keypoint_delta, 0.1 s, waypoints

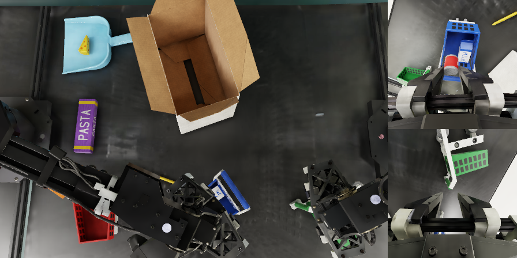R 221 650 8, 13 99 4, 25 0 -97, 28. L 22 646 0, 22 97 9, -64 8 76, 23. Camera 802, -3 97 24, 100 3 0

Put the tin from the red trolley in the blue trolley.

R499501499501500507502501498 L506504503512498492502497499
